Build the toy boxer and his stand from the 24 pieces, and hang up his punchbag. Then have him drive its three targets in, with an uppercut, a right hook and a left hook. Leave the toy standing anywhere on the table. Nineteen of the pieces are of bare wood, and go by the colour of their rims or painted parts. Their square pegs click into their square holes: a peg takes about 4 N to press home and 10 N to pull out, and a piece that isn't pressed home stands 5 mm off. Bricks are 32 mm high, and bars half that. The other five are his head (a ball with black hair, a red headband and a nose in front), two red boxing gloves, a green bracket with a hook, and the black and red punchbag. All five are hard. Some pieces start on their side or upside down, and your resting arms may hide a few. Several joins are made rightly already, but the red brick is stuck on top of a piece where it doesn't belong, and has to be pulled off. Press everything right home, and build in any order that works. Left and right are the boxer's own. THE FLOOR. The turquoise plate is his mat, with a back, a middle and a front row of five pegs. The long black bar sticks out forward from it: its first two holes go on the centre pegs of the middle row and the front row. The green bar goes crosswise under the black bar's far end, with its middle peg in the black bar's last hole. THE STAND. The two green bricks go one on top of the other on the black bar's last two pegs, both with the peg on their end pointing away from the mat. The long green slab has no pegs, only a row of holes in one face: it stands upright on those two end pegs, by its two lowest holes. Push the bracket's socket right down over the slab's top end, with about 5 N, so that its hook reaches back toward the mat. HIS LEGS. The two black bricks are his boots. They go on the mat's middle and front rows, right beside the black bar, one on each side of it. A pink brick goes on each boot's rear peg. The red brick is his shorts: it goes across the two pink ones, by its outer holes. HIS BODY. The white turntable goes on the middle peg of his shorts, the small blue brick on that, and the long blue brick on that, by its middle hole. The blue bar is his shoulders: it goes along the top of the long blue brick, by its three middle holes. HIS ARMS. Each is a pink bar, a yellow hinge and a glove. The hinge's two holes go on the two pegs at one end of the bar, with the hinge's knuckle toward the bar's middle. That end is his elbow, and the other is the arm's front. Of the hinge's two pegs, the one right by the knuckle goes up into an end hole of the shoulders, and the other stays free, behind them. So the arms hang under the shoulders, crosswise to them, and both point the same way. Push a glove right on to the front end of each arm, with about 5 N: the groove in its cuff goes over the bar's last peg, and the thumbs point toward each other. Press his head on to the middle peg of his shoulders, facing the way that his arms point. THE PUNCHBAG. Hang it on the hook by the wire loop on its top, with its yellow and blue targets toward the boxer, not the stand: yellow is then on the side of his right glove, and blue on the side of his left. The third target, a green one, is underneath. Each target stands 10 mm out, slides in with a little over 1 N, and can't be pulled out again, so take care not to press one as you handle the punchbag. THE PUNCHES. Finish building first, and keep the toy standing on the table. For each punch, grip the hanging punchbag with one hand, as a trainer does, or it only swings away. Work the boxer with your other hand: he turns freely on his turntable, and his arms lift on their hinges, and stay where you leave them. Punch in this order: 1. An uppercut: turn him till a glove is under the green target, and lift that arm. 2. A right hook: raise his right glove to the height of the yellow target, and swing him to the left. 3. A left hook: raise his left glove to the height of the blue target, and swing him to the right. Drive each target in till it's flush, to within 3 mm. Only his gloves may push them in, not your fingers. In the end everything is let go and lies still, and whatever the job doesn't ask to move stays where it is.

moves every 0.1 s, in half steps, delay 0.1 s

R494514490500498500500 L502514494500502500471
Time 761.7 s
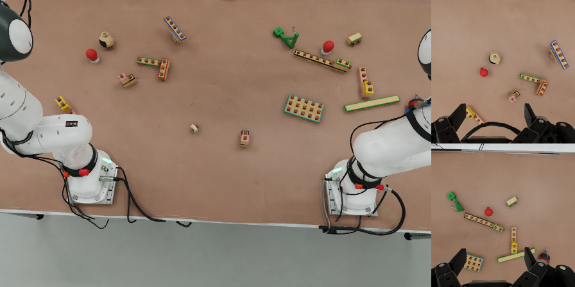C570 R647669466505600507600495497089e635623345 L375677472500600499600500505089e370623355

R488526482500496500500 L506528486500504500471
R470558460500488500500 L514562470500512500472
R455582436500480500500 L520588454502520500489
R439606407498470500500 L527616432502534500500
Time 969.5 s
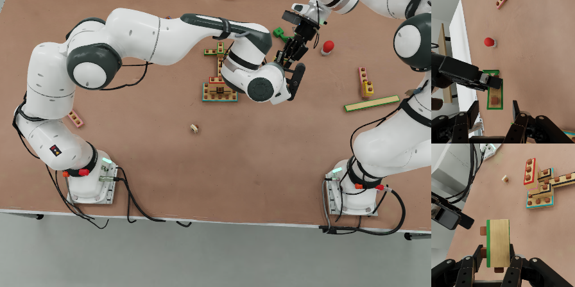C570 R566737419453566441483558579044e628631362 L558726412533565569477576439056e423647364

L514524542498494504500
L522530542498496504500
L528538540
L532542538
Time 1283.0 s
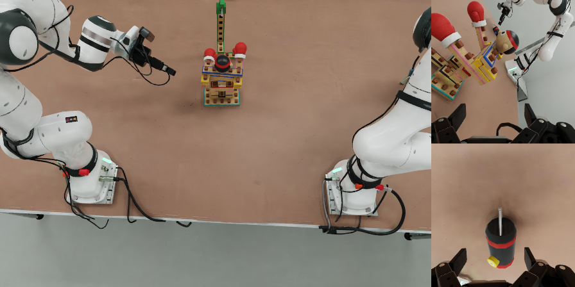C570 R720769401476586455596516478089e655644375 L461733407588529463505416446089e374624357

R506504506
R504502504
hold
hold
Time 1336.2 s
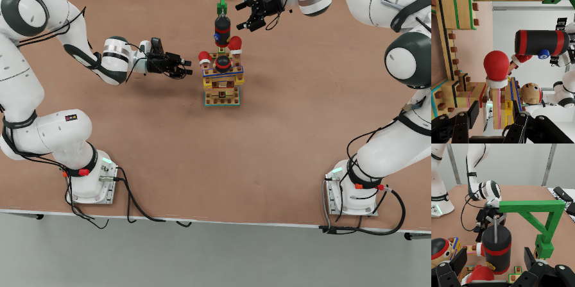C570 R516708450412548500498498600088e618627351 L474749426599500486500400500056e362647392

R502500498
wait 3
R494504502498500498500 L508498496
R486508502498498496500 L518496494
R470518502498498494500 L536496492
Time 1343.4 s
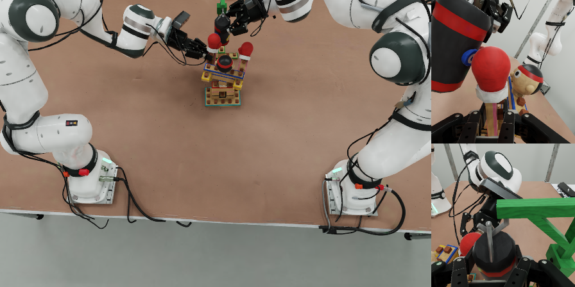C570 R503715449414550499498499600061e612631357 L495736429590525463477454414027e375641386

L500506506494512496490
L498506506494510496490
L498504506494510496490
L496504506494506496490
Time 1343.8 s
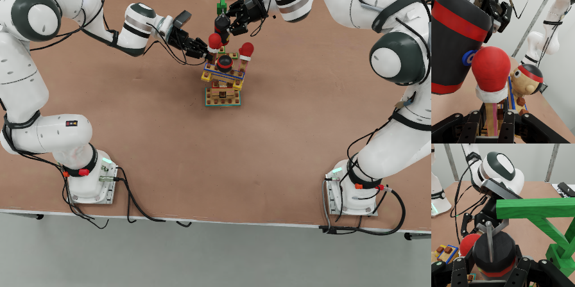C570 R503715449414550499498499600061e612631357 L496736429589524460474454415027e376642388

L496502504
L496500504
L498500502
hold
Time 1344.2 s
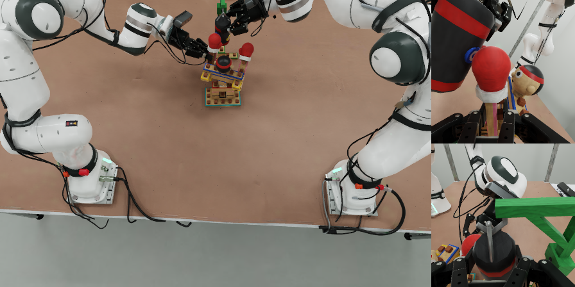C570 R503715450414550499498499600061e612631357 L496736430588521457471452417027e375645391

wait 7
R498500498 L494500498500492502490
R498500500 L492500494500486500490
L488500490500478500490
L482500486500470498490
L480500484502468498490
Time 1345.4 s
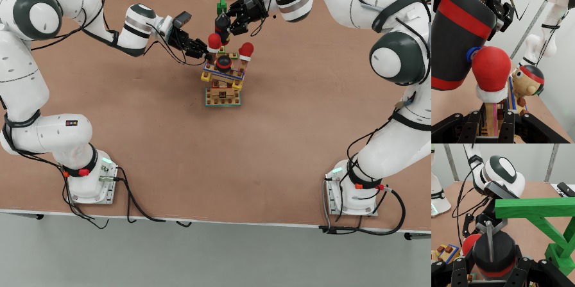C570 R503715450414550499498499600061e612631357 L495736430589521461475451417027e374644389

L480500482504468498490
R504502504 L482500484504478500490
R506502506 L486500486506486500490
R506502506 L490500490506492498490
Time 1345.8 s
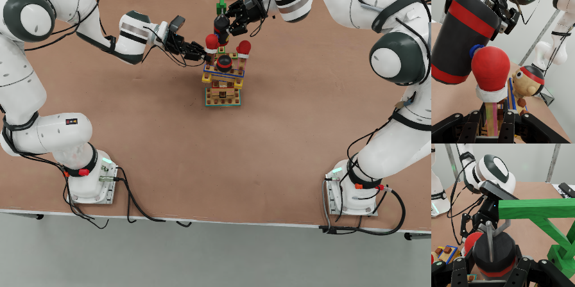C570 R503715449413550498497499600061e612631357 L494736429594521472485450415027e373639385

R506502506 L490502492506494498490
R506502506500502500523 L490502492506494496523
R506502506500502500523 L490502492506496496523
R504502506500502500523 L492502492506496498523
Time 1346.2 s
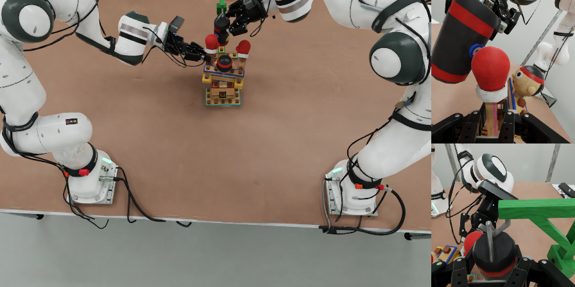C570 R503715449413550498497499600064e612631357 L493736428594521474487450414031e373638383

R504502504500502500518 L494500492504498500513
R504502504 L498500492
R504502504 L500498494
R502502502
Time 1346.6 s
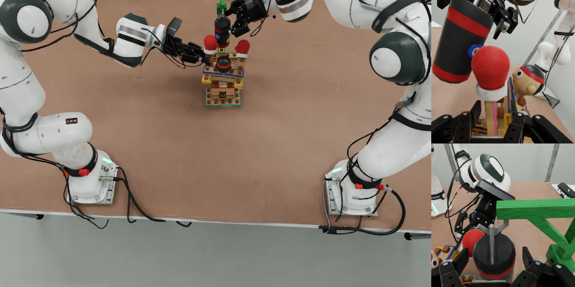C570 R503715449413550499498499600084e612631357 L492736428595521475488452413049e373637382

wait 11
R502498500 L498500502
R506496500 L494500504
R524486500 L476496508
R540476500 L460492512
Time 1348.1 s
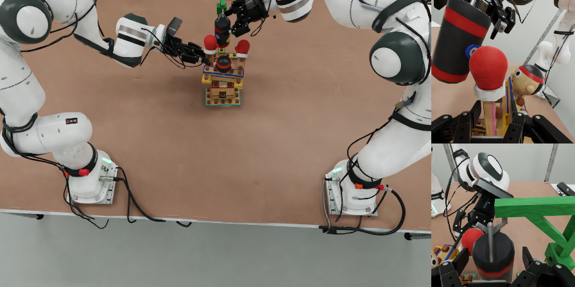C570 R503715450413550499499499600084e612631356 L492736428595521476488452413049e373637381

R578450499500498500505 L420480519498502498540
R612428497500498500505 L386470521498504498540
R636398491500496498505 L356448521500506502538
R648380486 L340430520500506504525
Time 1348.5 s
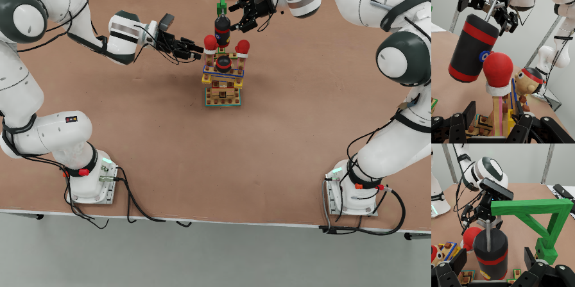C570 R512709452413549501500498600089e616628353 L483734433596518478489452413071e370636380

R640374481 L348418514500508506511
R626376477496496496500 L360414503500508508500
R596404477496498496500 L394430493500508510500
R574432479496498494500 L420448487500508510500
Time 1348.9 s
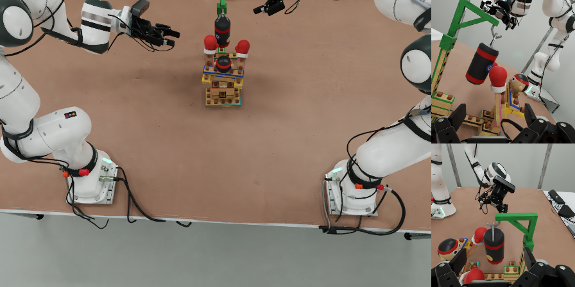C570 R531689453412548501499497600089e624623344 L462721440596517479489453413089e365630371

R550464481494498492500 L448470481498508510500
R536482484494496492500 L462482478498510508500
R526494486494496492500 L472492476498510508500
R522498490494496494500 L474496478498508506500
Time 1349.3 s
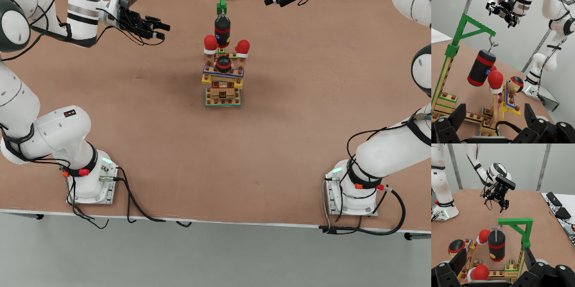C570 R537681451412548501499497600089e627621339 L455715441596518479490453412089e366627365

R520500492494498494500 L478498480498508506500
R518500492496498494500 L480500480496508506500
R516500492496498494500 L480500478496508506500
R516500492496498494500 L482500478498508506500
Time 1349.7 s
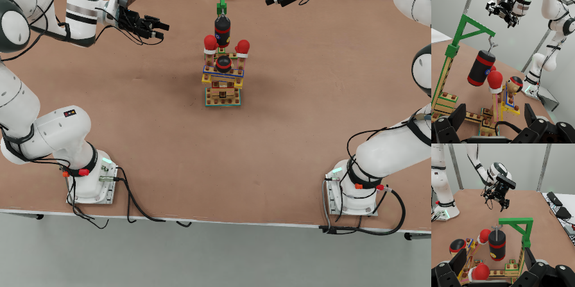C570 R538681451412548501499497600089e627621339 L455715441596518479490453412089e366627365

R516500492496498494500 L482502478498508506500
R514500492496498494500 L484500484498506506500
R510498496 L490500488
R504498498 L496500494
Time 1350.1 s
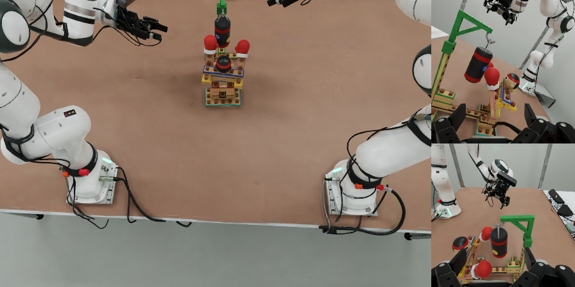C570 R540681450413550499499499600089e628621338 L453715439595520476488452413089e366627364

hold
hold
hold
hold
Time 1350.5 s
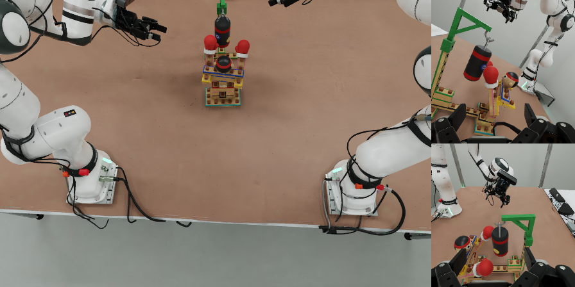C570 R540681450414550499498499600089e628621338 L452715438595521475488452413089e367626363

hold
hold
hold
hold
hold
hold
R498502502
R498502502
R498502502
R498502502
R498502502
R498502502
R498502502
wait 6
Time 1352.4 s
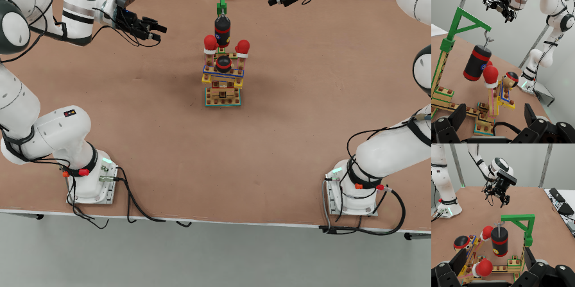C570 R540681450414551499498499600089e628621338 L452715438595521475488452413089e367626363

hold
hold
hold
hold
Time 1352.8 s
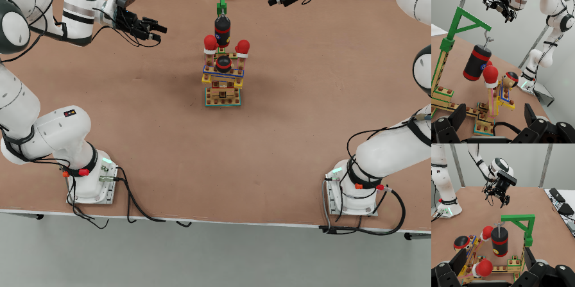C570 R540681450414551499498499600089e628621338 L452715438595521475488451413089e366626363

done
